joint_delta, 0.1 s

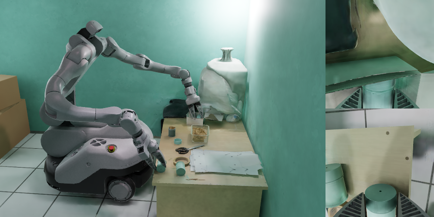R joints -80 -60 8 -116 162 11 -50, 428 -327 36, 42 26 -87, -90 3 -43, 46. L joints 7 48 44 -50 -162 19 57, 638 372 36, 34 -27 -90, 92 -8 37, 44. Camera 584 -1770 887, -9 93 -34, 100 10 0

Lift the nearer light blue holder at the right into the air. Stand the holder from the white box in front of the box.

R492498518486504507487487 L514520487447495468517486
